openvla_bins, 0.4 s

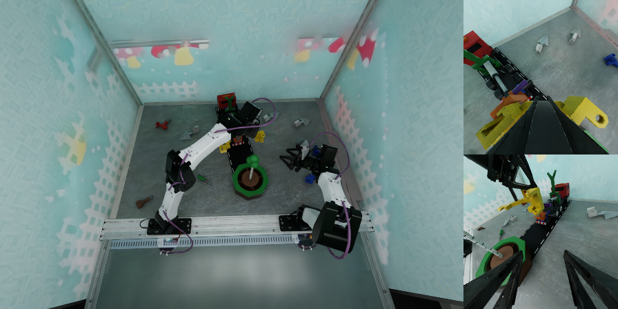R 248 -1 904, -74 -34 58, 66 -51 55, 60. L 94 -128 921, 36 -13 93, 85 44 -27, 12. Camera 953, -1 -48 -88

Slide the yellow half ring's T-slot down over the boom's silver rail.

128 128 128 128 128 128 162 128 129 129 128 128 128 0
